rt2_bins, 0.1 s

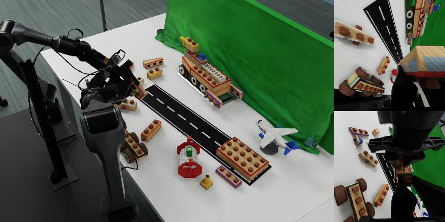R 243 78 189, 79 39 -48, 60 -30 74, 30. L 285 126 165, 61 -44 -66, 60 -28 75, 31. Camera -192 -832 994, 41 62 -67, 84 -55 0

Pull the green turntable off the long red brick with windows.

0 128 128 128 128 128 128 255 128 128 128 128 128 128 255
